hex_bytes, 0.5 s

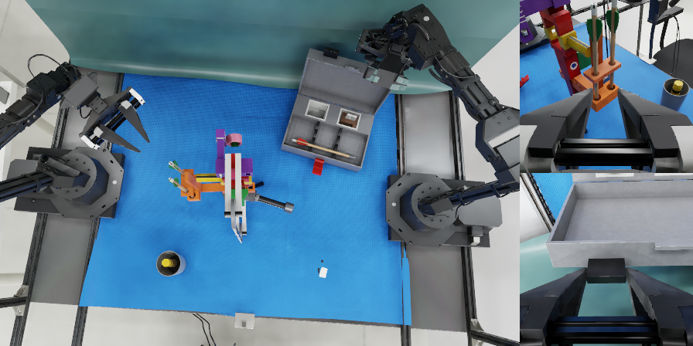R 309 816 493, 3 99 10, -95 0 30, 36. L -249 760 263, 73 23 -64, -67 6 -74, 23. Camera 1047, 1 97 25, 100 -1 0

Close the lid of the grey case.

AB27FD7957F43ED7F790E800800800800800800A4D
